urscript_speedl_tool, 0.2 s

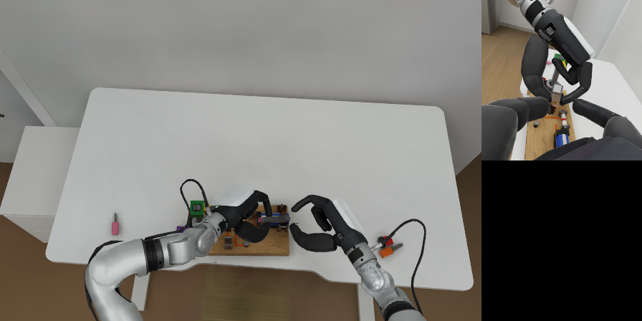R 124 925 324, -91 35 22, 13 -27 95, 25, tips -11 92 190, -11 132 194, -17 98 120, -37 101 116, -58 103 121. L 67 984 338, 67 74 -5, 21 -13 97, 11, tips -6 90 194, -6 117 197, 5 92 124, 26 97 121, 46 101 126. Camera 1193, 0 89 45, 100 0 0

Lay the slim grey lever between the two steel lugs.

speedl(in_tool([0.021, 0.014, 0.014, 0.31, -0.57, 0.19]), a=5) # right
rq_move(173) # right
set_thumb([0.000, 0.000, 0.000]) # right
set_index([0.000, 0.000, 0.000]) # right
set_middle([0.000, 0.000, 0.000]) # right
set_ring([0.000, 0.000, 0.000]) # right
set_little([0.000, 0.000, 0.000]) # right
speedl(in_tool([0.032, -0.019, -0.018, 0.28, 0.47, -0.30]), a=5) # left
rq_move(255) # left
set_thumb([0.000, 0.000, 0.000]) # left
set_index([0.000, 0.000, 0.000]) # left
set_middle([0.000, 0.000, 0.000]) # left
set_ring([0.000, 0.000, 0.000]) # left
set_little([0.000, 0.000, 0.000]) # left
